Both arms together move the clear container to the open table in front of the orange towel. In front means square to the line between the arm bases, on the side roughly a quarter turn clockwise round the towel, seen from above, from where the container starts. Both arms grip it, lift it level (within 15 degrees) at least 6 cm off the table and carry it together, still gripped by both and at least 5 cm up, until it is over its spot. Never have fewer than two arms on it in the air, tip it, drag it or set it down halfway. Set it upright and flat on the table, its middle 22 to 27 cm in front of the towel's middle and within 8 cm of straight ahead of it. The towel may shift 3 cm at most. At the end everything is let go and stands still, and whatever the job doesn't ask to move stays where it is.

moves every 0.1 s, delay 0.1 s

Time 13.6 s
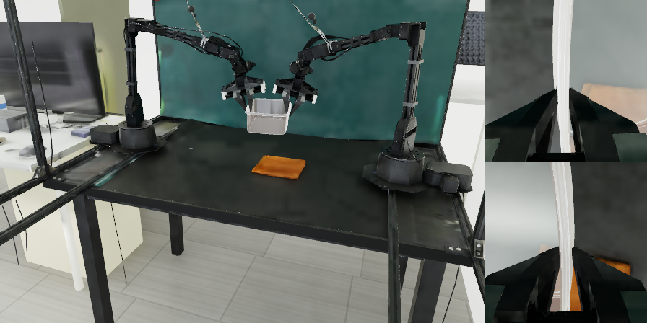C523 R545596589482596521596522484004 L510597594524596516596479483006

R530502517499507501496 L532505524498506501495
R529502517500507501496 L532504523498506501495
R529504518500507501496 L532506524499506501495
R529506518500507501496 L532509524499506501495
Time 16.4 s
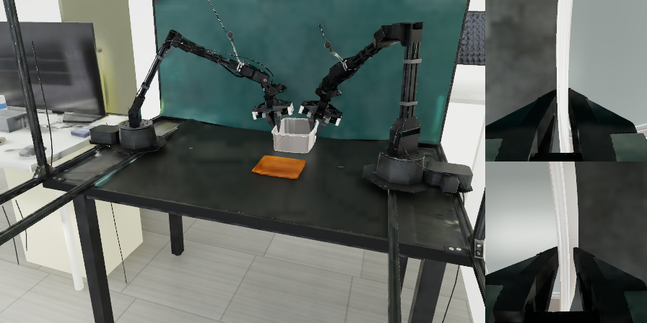C523 R569619603484595525592524468006 L536622613526596511592478468004

R498507498 L498503498
R498506498498501499514 L497502498499500501515
R498506498498501499513 L497501498500500501515
R499504498498500499526 L497500498500501501527
R501502498499499499517 L499497499501502501518
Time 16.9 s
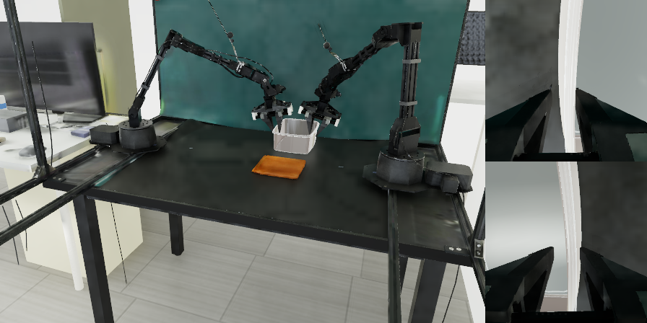C523 R568620602484596524591524466021 L535622612526596510593478470020

R504488495499499499525 L495484498501502501526
R507475493499499498517 L493470496501502500518
R512457488500499499522 L487451496501502499522
R517447486501499499514 L481438497501502498514
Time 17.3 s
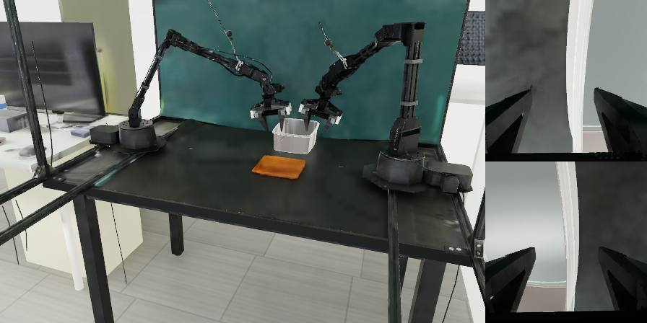C523 R569616600484596522591523466051 L532619612523597509594481471051

R523448485501499499508 L476438498501502497508
R527452485 L472444500501502498500
R521470491 L481463500
R512486496 L491480501
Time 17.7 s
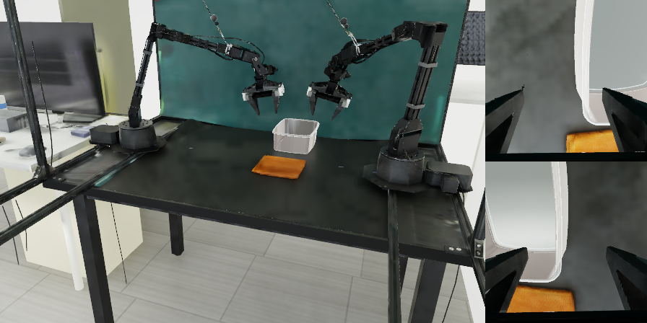C523 R575598594484596523592523467062 L524601611524597509593479470062

R505496499 L497490502
R505498500 L499492502
R504498501 L499492502
R504499501 L499492502
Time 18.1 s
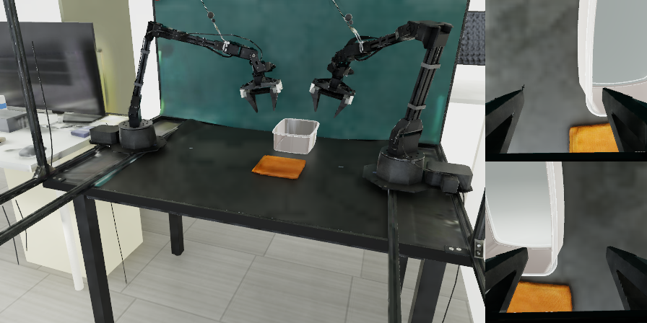C523 R576597594484596523591523467062 L523600611524597509593480470062

R503498501 L499493502
R503498501 L500496502
R502499501 L500498502
hold
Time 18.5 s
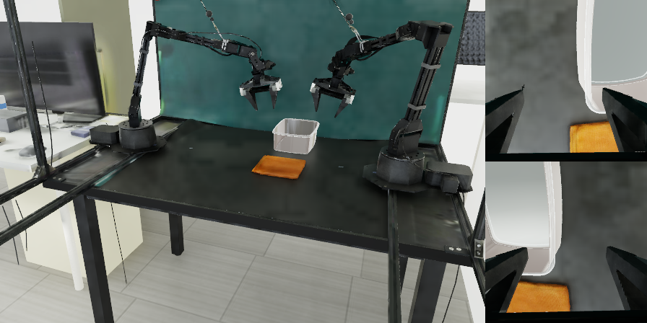C523 R577597594485596523592523467062 L523599611525596509593479469062

hold
hold
hold
hold
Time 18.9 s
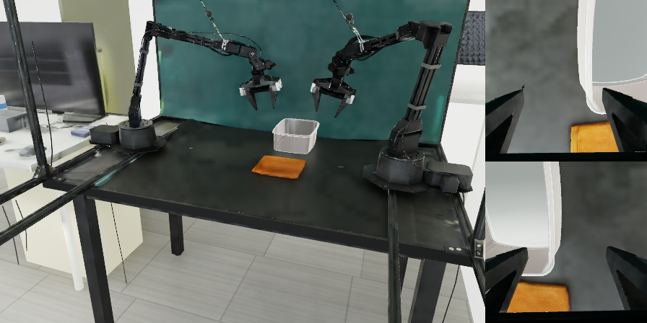C523 R577597594485596523592523467062 L523599611525596509593479469062

hold
hold
hold
hold
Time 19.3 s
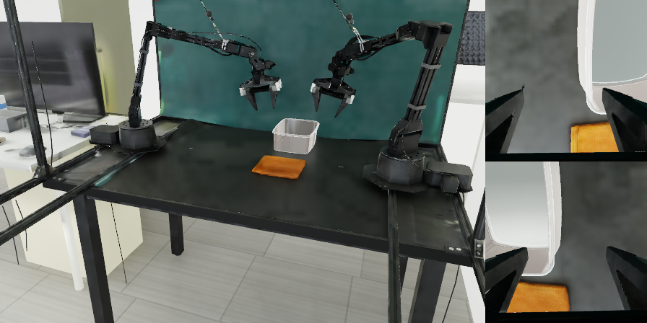C523 R577597594485596523592523467062 L523599611525596509593479469062

hold
hold
hold
hold
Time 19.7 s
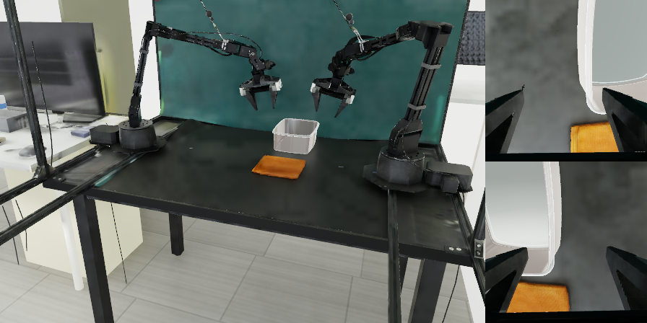C523 R577597594485596523592523467062 L523599611525596509593479469062

done
